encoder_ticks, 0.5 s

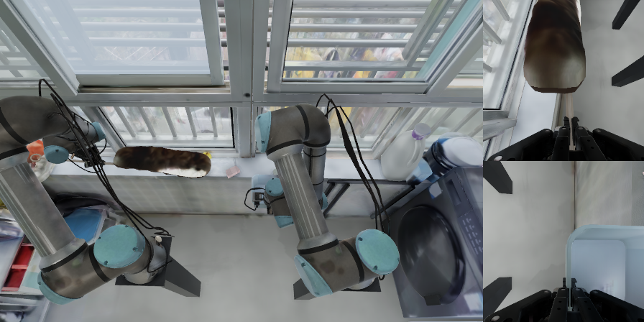R joints 108 -18 129 -209 -92 109, 337 -108 41, 14 0 -99, 99 0 14, 4. L joints 121 -42 100 -141 -105 -66, 474 714 208, 4 -28 -96, -99 -14 0, 6. Camera -171 -5 1310, 52 3 -86, 3 -100 -2
3282,1844,3521,-333,997,3283,4,3430,1575,3182,440,850,1301,6

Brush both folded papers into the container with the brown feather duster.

3348,1847,3467,-279,989,3348,0,3427,1517,3236,449,820,1276,0
